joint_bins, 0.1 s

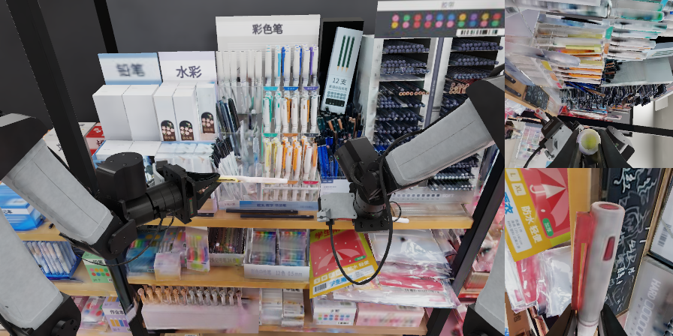R joints 25 97 44 -9 22 -70, 350 -213 33, 56 -15 -82, 83 4 56, 16. L joints -22 86 16 64 24 -93, 314 109 157, 69 -72 -11, 15 -1 99, 12. Camera -251 -6 570, 83 5 -56, 5 -100 -3

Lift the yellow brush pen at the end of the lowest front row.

128 129 129 130 129 128 24 128 128 128 128 128 128 13
